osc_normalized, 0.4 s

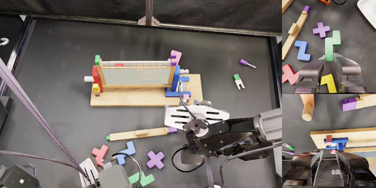R 111 -140 77, 66 5 -75, -5 100 3, 26. L -112 7 60, 35 -54 -77, -85 -53 -1, 14. Camera -168 -42 699, 42 5 -90, 11 -99 -1

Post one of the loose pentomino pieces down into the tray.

[0.000, 0.000, 0.000, 0.000, 0.000, 0.000, 0.29, 0.015, -0.001, 0.005, 0.006, 0.015, 0.013, 1.00]
